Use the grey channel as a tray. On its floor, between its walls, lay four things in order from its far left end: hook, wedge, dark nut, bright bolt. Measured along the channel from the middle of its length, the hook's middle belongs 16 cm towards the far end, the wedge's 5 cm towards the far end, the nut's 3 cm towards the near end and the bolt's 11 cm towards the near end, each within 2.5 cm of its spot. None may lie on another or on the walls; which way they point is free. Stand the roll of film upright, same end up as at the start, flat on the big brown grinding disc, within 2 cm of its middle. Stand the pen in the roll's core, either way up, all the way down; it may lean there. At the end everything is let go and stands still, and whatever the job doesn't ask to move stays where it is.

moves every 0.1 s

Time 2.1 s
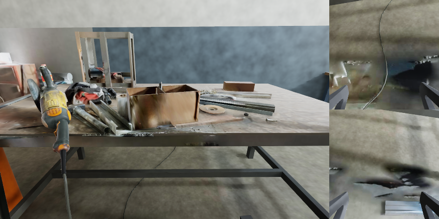C520 R582688366508561579599487500089e573660214 L439693367495562578599514496089e445660216 E500520

R500498500 L508498491499499498500
R500495500 L515494483499498497500
R499494499 L523493474499498495500
R499493500 L529496470498498494500
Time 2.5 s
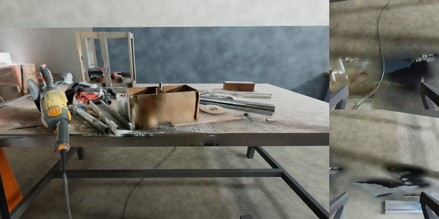C520 R582687365508561579599487500089e573660214 L444691361495563577599511498089e448660210 E500520

R500493500 L528496469498497494500
R500496499 L518496481499498496500
R500490499500499501500 L516490483499498496500
R501484498 L516484479498498496500
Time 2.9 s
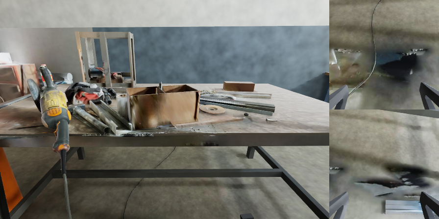C520 R582686365508561579599487500089e573660214 L451691352496566575600506500089e455660203 E500520

R502479499499499500500 L519477476499497495500
R502486499 L515486484499498496500
R502473498500498501500 L511475486499498497500e502498490
R502457496499497501500 L509458484499498497500e500498492
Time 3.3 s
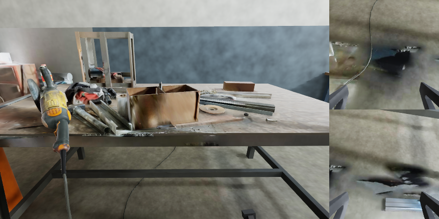C520 R582677364505563577599488503089e577660215 L458681343497568573600501504089e459659196 E500520

R505442496500497501500 L503440486501499499500
R505460500 L500459496
R504461499500498500500e615466517 L498457495499500501500e400493518
R505456495497497500500e637450524 L493439492e392487528
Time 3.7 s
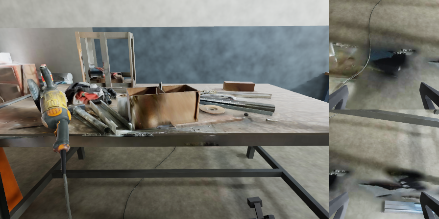C520 R582663364503562578599490505089e588658218 L459670341497567574600498506089e445658197 E500520

R505437492495495500500e653434532 L495420491500499502500e392482538
R511418490495495499500e658419541 L497409489e399479546
R512427490495496498500e643420539 L500427489e420482539
R510419485493494498500e637404538 L499422487502502502500e439474529
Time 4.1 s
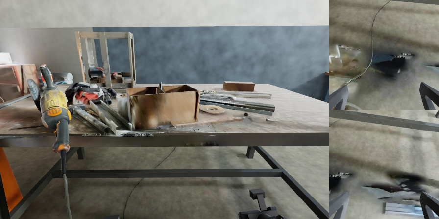C520 R583652365500561579599491507089e608650221 L458652339495567574600498509089e426655205 E500520

R507455485493496498500e618411528 L499463493499502503500e457477517
R509444484493496498500e607404526 L499462496500501502500e484476508
R512435483492496498500e597400524 L498457496502500500500
R512446484493497498500e583400518 L502461496500499500500
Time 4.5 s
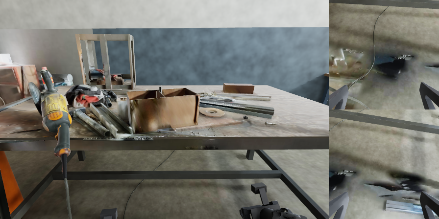C520 R582642363495563577599492512089e628636227 L457640335493566575600499509089e419650206 E500520

R513436485494497498500e573401517 L501454496503500499500
R512453487495498498500e561409511 L499469498500499500500
R510470490496498498500e548418507 L501481498497499501500
R509462491497498498500e540423506 L501466497500500500500
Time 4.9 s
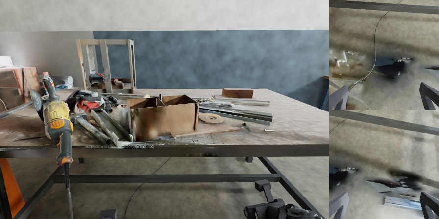C520 R586642361493567574598492516089e647625232 L461643335492566575599500511089e424652205 E500520

R508470494e528434504 L501470497498499500500
R508454499500498499500 L500456496502500499500
R504464500 L500466498498499500500
R500459497499498501500e515445504 L498457497502499499500
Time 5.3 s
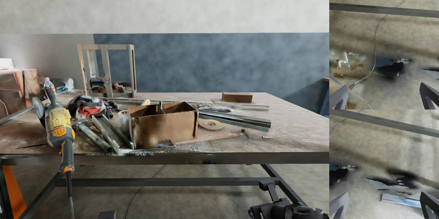C520 R587636361493568573598492517089e653611234 L459637336493565576599499511089e422648206 E500520

R499470497e514446504 L499466498500499500500
R503478500 L500480499497498501500
R506461502501499500500 L498466498500499500500
R500472498 L499470498498499500500
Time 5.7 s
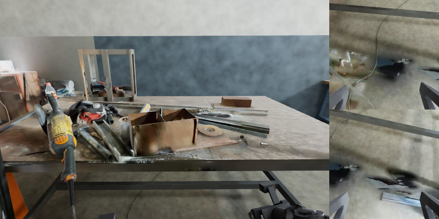C520 R589639360491569572598492520089e658607234 L460641333491566575599499513089e426651203 E500520

R499461495499497501500e512447503 L498457496502500499500
R501469498e510449503 L497466499498498500500
R505456498499498499500 L495458498502499499500
R503462502 L498467499500499499500
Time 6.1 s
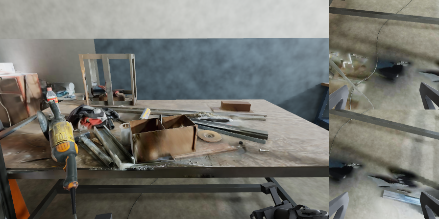C519 R592634356490570570597493522089e663598232 L460635331491565576599498513089e428647200 E500520

R500480500 L500480499497498500500
R500470497500498501500e506456500 L496467499500499499500
R499477495e505457500 L496470499498498500500
R502457498499498501500 L493457498502499499500
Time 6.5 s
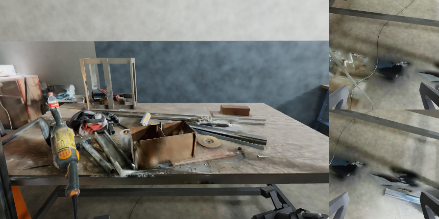C519 R588643356487572569597495525089e662600233 L457641332490566575599497515089e427652201 E500520

R503463502 L495465499498498500500
R502457498500498501500 L492458499501498499500
R500470497 L496468500500499499500
R501484497 L499480500497498500500
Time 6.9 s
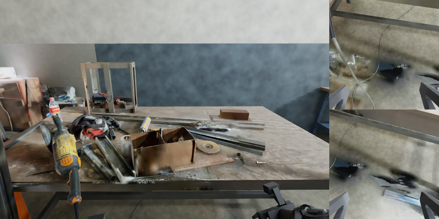C521 R589644354486571569596494526089e662601230 L453645330489565575598497518089e426656198 E500520

R500471497499499500500e504458501 L495468500500498499500
R498477496e502460502 L495471499498498499500
R501456499500498501500 L490458500501498499500
R504462503 L493467500498498500500
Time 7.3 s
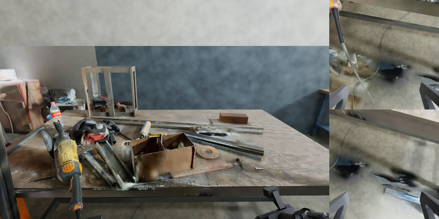C520 R588639350484572567596496527089e662591227 L448638327487566574598496521089e426650194 E500520

R503458498499498500500 L490459500501498499500
R500471497 L494467500497498499500
R499461496499498501500 L490459500501498498500
R500469498 L493468500499498499500
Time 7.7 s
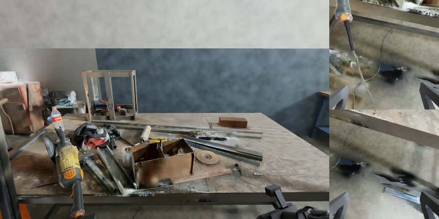C520 R593639354483573566596496529089e667590232 L449638332486566574597494523089e429650199 E500520

R500483499 L498481500496498500500
R500470498499498501500 L494468500499498499500
R497477495498498502500e501462500 L494471500498498499500
R499461496499498501500e504454500 L489458501502498499500
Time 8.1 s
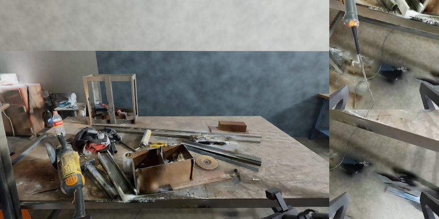C520 R593643347480574564595498532089e669590227 L448641325485567573596494526089e433652191 E500520

R501467499 L494467501498498499500
R503456500500498500500 L490459501501498498500
R500468499 L494467500497497499500
R501462497498498501500 L490461500501498499500
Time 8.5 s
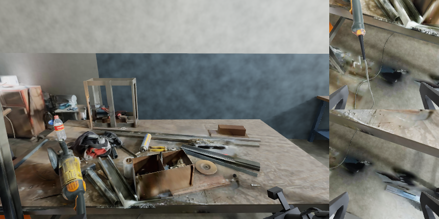C520 R591645349479575563594498533089e667590228 L441643329484566573596492528089e429655195 E500520

R500470498 L494469500499498499500
R500482499 L497481500496498500500
R500470498500498501500 L493469500499498499500
R498476496 L495473500497498499500
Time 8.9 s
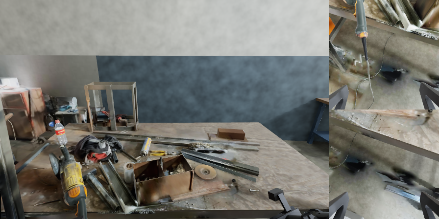C520 R592644349478575562594499535089e667587229 L439642330483568572595491530089e430652195 E500520

R498473497 L492469501498497499500
R500471498499499500500 L493467501498497499500
R499480497 L496475501
R499489498 L498485501
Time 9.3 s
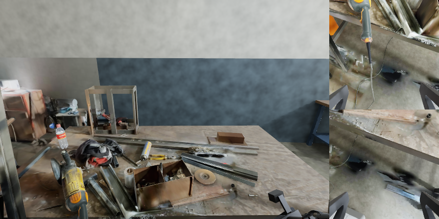C521 R594647350477576561593499537089e669588230 L438645330481568571594491534089e434655195 E500520

R499495499 L500492500e500496501
R496498499 L500496500e499503501
R496500498 L500498500e498506501
R496501499 Le497508501
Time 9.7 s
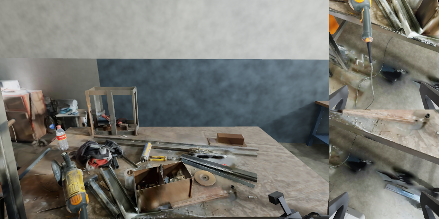C520 R593647351477576561593499536089e667588231 L436645332482569570594491534089e432654197 E500520

R497500499 Le497508501
R498499499 Le497507501
Le496507501
Le496507501
Le496507501
Le496507501
Le496507501
Le496507501
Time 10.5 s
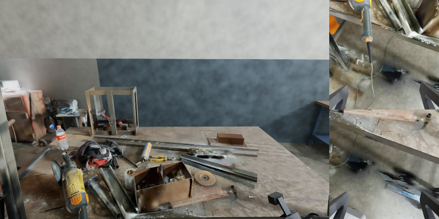C520 R592648351477576561593499536089e667588231 L436645332482569570594491534089e433654197 E500524

E500690
E500690
E500646
E500571
